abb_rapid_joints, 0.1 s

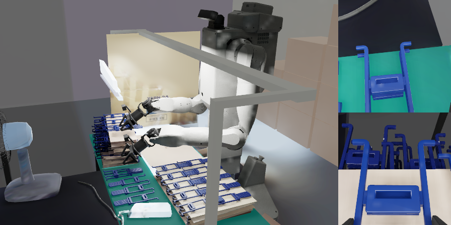R joints -1 -12 18 106 -33 -43 -37, 612 -155 206, 81 -8 -58, -10 -99 0, 57. L joints 12 15 -36 -85 37 28 -30, 647 46 102, 80 -10 -59, -11 -99 0, 86. Camera 950 1645 960, -31 -89 -34, -94 33 0
T_ROB_R: MoveAbsJ [-1.0,-12.2,18.2,105.6,-32.9,-42.7,-37.3], vmax, fine, tool0;
T_ROB_R: g_MoveTo 56.6;
T_ROB_L: MoveAbsJ [12.0,15.2,-36.5,-85.4,36.6,28.2,-30.4], vmax, fine, tool0;
T_ROB_L: g_MoveTo 86.1;

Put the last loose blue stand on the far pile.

T_ROB_R: MoveAbsJ [-1.7,-12.3,18.7,103.6,-32.9,-41.7,-36.5], vmax, fine, tool0;
T_ROB_R: g_MoveTo 30.0;
T_ROB_L: g_MoveTo 87.8;
